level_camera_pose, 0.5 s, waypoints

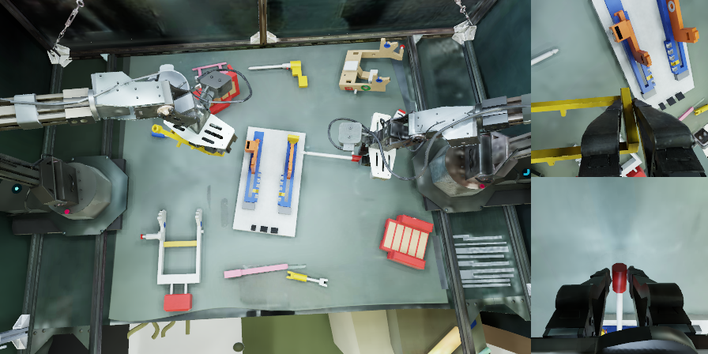R 236 810 263, -25 97 3, -12 0 -99, 16. L -108 698 250, 27 96 -1, 85 -25 -46, 10. Camera 861, -1 97 26, 100 1 0
R559703316475597503488500401016 L473674313527596499585475454010

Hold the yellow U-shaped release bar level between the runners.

R559703316475597503488500401000 L490676310561578511550472418000
